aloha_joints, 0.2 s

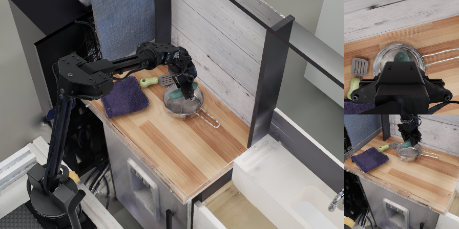R joints 9 22 8 -4 46 25, 392 50 65, 22 -3 -97, -23 -97 -2, 22. Camera -195 -615 1212, 37 45 -81, 77 -64 -1
[0.163, 0.384, 0.134, -0.071, 0.798, 0.438, 0.43]

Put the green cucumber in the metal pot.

[0.165, 0.448, 0.141, -0.071, 0.746, 0.441, 0.00]
